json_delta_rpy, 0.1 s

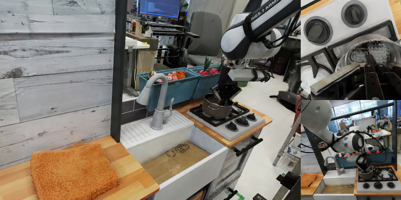R 681 -287 186, -2 -4 -100, 37 93 -5, 2. Camera 314 394 519, 69 -57 -44, -58 -80 13

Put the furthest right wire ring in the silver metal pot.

{"arm": {"position": {"x": 0.1, "y": -0.3, "z": -2.6}, "rotation": {"roll": 0.1, "pitch": -0.4, "yaw": 0.0}, "grip": 0.00}}
